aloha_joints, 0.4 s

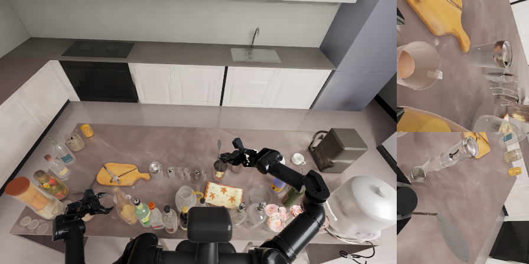R joints 77 -127 -72 -95 -92 26 18, 565 -120 251, 39 71 -59, 82 -55 -12, 29. L joints 29 50 41 -85 21 6 -81, 329 542 112, 53 -63 -57, -77 -64 -1, 92. Camera -115 47 1241, 67 -1 -74, 2 -100 3
[0.512, 0.875, 0.711, -1.477, 0.371, 0.097, -1.416, 0.87, 1.351, -2.224, -1.250, -1.656, -1.605, 0.458, 0.316, 0.28]

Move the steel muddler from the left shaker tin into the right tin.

[0.512, 0.875, 0.711, -1.477, 0.371, 0.097, -1.416, 0.87, 1.167, -2.194, -1.326, -1.691, -1.696, 0.629, 0.315, 0.00]
